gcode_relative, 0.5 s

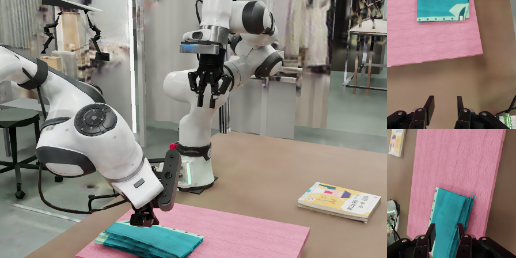R 260 -186 248, -4 61 -79, 23 -76 -60, 38. L 152 297 368, 1 -31 -95, -100 5 -3, 37. Camera 819 -1105 776, -43 85 -30, 89 45 0

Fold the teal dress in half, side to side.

T1 G91 G1 X0.1 Y0.0 Z0.4 A0.0 B0.0 C0.0 S37.7
T2 G91 G1 X0.0 Y0.0 Z0.0 A-0.1 B0.1 C-0.1 S37.8
